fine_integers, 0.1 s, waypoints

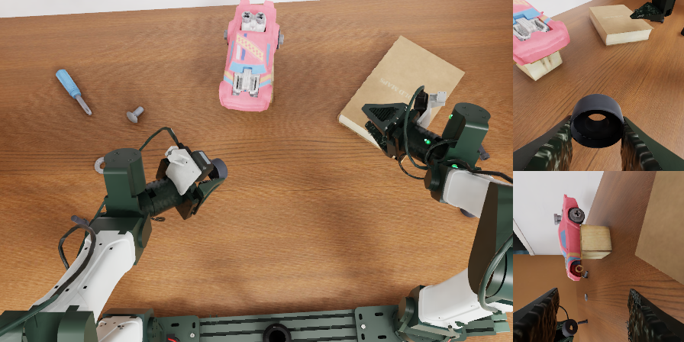R 386 -205 122, 67 67 -30, -12 -30 -94, 61. L 289 108 119, 49 -75 -45, -84 -54 0, 43. Camera 16 28 886, 33 -1 -94, -5 -100 -1
38621,-20475,12186,-18246,6227,-6197,6120,28881,10823,11922,20343,-11039,12572,4349

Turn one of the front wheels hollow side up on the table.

39818,-26439,11402,-19924,6986,-8207,6204,31145,14507,11965,22518,-12906,12392,3262
